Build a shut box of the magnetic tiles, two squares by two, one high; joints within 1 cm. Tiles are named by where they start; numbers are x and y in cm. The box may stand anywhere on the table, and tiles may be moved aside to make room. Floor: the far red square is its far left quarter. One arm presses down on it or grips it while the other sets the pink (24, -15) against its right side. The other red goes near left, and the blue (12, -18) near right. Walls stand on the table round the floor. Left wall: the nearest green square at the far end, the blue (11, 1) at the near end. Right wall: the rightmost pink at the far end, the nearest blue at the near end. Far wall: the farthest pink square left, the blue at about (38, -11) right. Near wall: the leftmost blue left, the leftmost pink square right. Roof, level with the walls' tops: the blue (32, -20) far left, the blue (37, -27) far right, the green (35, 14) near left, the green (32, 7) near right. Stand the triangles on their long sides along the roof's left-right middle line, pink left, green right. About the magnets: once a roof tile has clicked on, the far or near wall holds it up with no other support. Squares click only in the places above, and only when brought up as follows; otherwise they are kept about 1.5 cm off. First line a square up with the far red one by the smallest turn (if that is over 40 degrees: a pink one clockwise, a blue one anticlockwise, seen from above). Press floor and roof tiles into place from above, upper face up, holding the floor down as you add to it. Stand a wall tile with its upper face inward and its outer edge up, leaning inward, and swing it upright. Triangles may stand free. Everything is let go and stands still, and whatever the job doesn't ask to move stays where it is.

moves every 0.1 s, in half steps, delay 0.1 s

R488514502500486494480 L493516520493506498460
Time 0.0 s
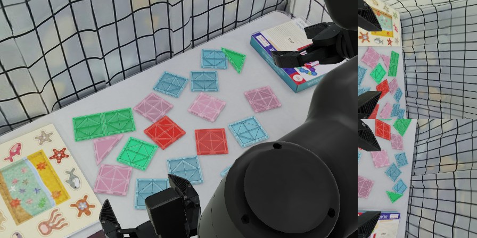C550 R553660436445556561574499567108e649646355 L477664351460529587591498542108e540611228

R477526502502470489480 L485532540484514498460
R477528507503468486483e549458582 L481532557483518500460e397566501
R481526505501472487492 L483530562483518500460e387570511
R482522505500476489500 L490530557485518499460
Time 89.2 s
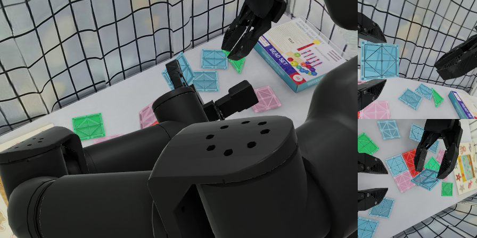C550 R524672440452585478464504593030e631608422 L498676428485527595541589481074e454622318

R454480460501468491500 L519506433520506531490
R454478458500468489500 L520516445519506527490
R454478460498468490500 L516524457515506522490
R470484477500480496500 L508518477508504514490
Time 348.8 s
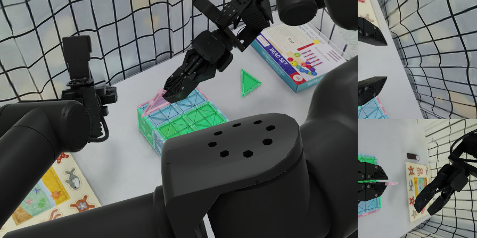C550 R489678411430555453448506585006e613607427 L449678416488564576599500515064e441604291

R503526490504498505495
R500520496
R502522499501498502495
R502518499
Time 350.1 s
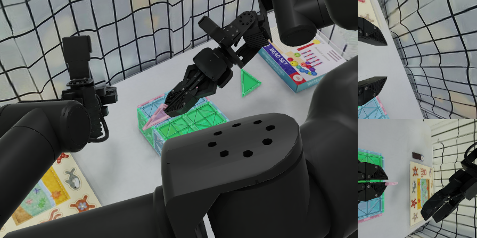C550 R490686410429552453445500584006e612613425 L449678416489564576599500515064e441604291

R501516497
R501512497
R499512498
R499512498
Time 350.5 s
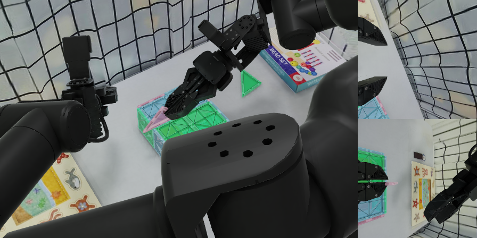C550 R490689410429552453445500584006e611614424 L449678416489564576599500515064e441604291

R501512497
R500508500
R500506500
R500504500
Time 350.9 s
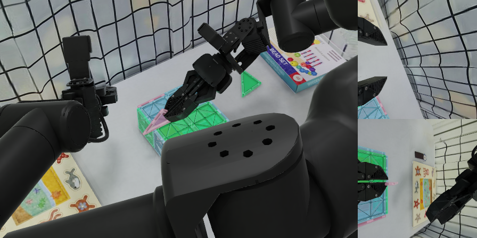C550 R489691409429552453445500584006e610615424 L449678416489564576599500515064e441604291

R502506499
R500506500
R500506500
R502506499
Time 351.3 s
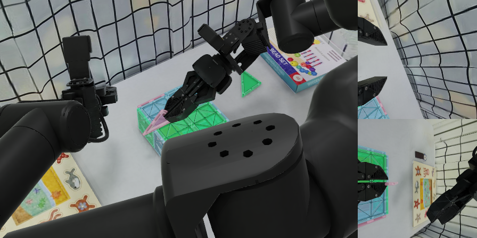C550 R489691409429552453445500584006e610615424 L449678416489564576599500515064e441604291

R500500500
hold
hold
hold
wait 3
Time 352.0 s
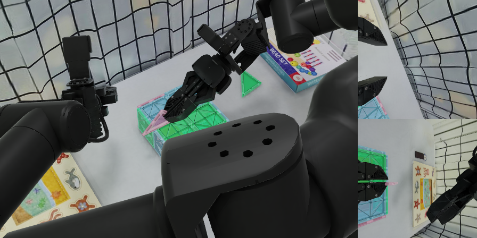C550 R489691409429552453445500584006e610616423 L449678416489564576599500515064e441605291

R500500500500500500517 L523494500504508509465
R500500500500500500517 L546488497508518521465
R518488512504496499514 L564488493508522527472
R537474524506494498505 L565488490509522529489
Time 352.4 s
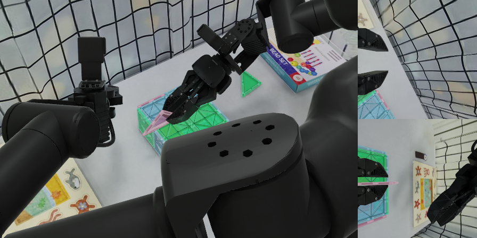C550 R490691409429553453445500583018e611615424 L454676416488559580599510507037e441605290

R549476543517488494500 L567486491510524526500
R555486548524480489500 L565490490508522527500
R531490531516486492500 L540496493504512516500
R531496535516486492540 L545494495506514515500
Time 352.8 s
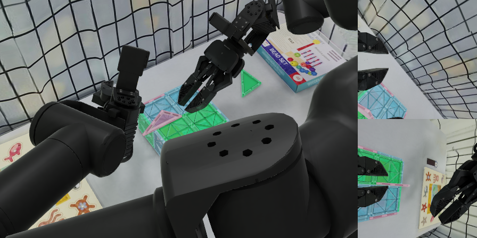C550 R499688416437562452437495577021e615609426 L466673415489552585595529494031e442605289

R545508538521480488540 L552488495509520524500
R530502538517488494535 L545496494504514516500
R530504538517486494517e504494500 L543494494504514516500
R544514543521480488507 L550486496509518522500e504514500
